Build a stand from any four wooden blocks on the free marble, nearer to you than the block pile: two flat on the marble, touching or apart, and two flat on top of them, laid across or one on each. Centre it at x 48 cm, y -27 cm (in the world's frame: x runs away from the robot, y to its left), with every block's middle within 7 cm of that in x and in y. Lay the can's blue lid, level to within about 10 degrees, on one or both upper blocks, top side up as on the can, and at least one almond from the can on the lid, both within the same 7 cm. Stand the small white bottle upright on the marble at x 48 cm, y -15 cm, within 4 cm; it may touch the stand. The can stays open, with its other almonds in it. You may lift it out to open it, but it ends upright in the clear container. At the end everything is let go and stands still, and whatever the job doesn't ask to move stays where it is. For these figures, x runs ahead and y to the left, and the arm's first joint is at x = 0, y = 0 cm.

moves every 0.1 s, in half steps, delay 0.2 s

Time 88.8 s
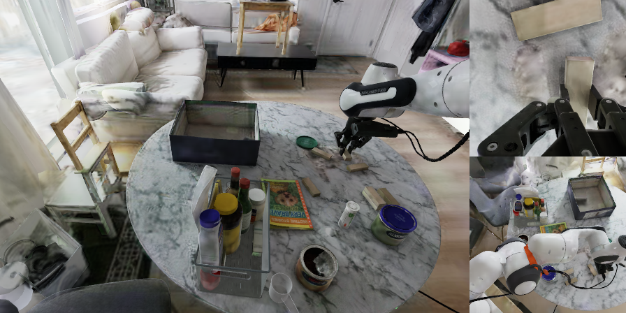C539 R616645446500600504400500500025e623542328

R506454469493498498490
R507474469493498496490
R508482471494498495490
R507482473494498495490
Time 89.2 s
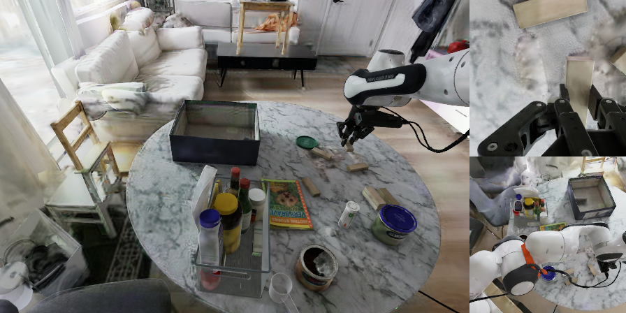C539 R615637447498600505400498500025e623538327

R507480475
R506478477
R506478477
R506478477
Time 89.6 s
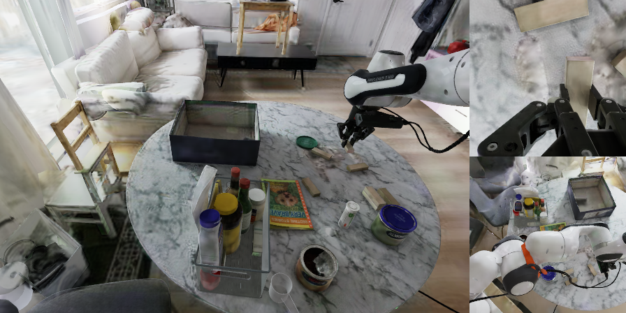C539 R615637446498600505400498500025e623538327

R506478477
R506478477
R504478478
R503482482
R502488487
R504496493
R505500494
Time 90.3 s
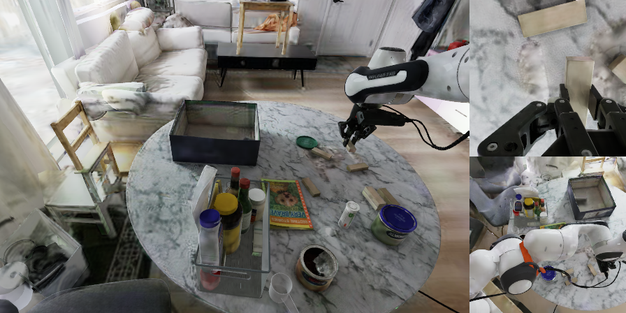C539 R615635444500600503400500499025e623535326

R503500497
R503500497
hold
hold
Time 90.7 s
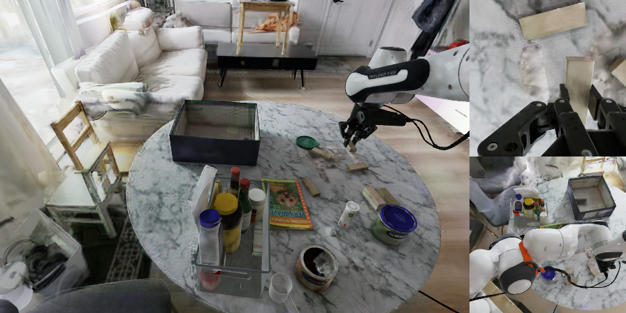C539 R616635443500600503400500499025e622534325

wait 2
R506498484
R510498470500498500490
R517498445502496499490
R522496427504494501490
R525496414504494501490
R526494403502492501490
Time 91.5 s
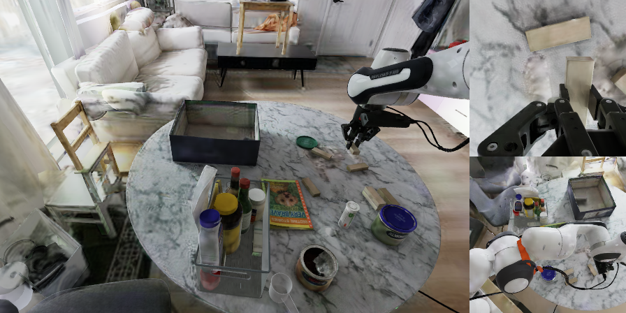C539 R617635439501600502400501498025e622530323

R527492398502492501490
R528492398504492501490
R523490420504494501490
R523490420507494502490
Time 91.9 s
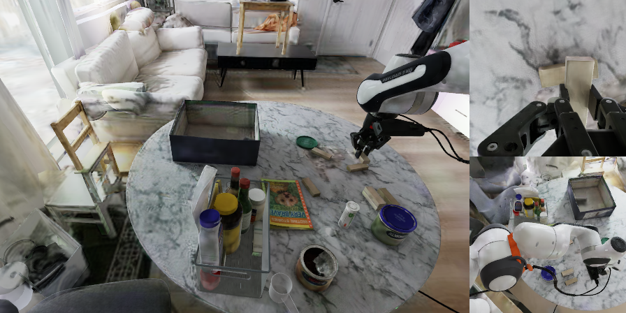C539 R621635426501600501400501494025e620518317

R523490422507494502490
R527490415506494500490
R523488435506494500490
R523486435506494500490
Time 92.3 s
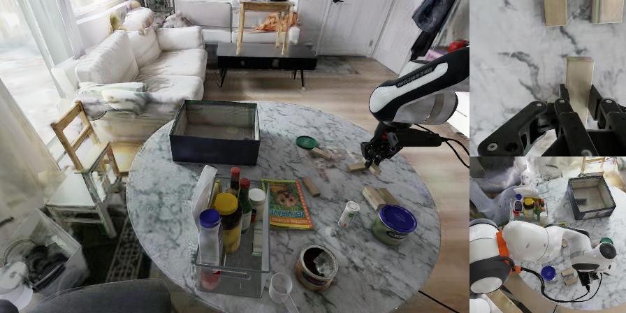C539 R625635413500600500400500490025e621509310

R525484434508494500490
R523486443508494500490
R522490441508494500490
R522492446509494502490
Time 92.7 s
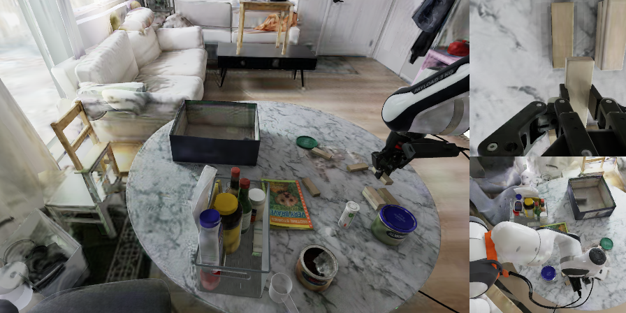C539 R628636401500600500401500487025e623502304

R517492466509494502490
R517502478508498500490
R514510490510500499490
R509510504510500499490
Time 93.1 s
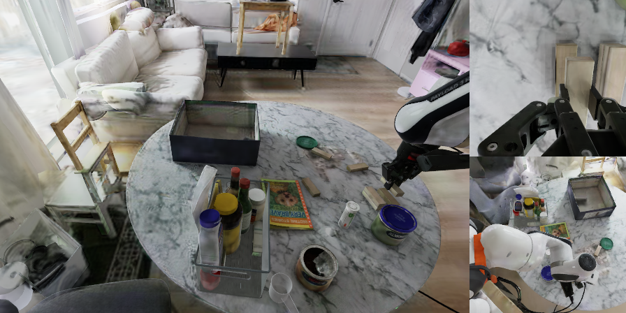C539 R631636390499600499401499484025e626497299

R505514511510500499490
R501516518509502502490
R499512525509502502490
R498514530509504502490
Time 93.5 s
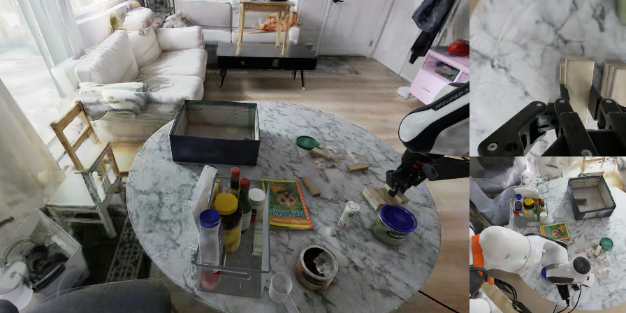C539 R633639386500600499402500482025e626496298

R499518534509504502490
R500518535509504502490
R502520537509504502490
R502522537509504502490
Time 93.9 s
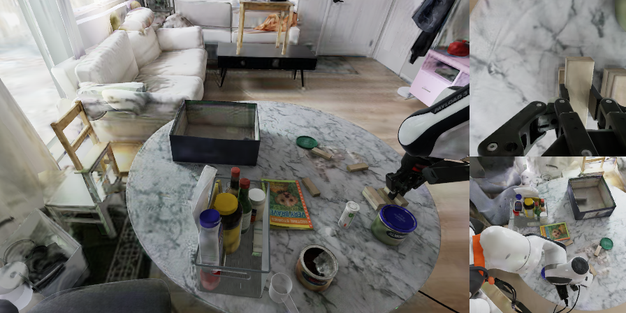C539 R632641384500600499402500482025e626496298

R503520539509504502490
R503520539509504502490
R501514539509504502490
R501510539509504502490
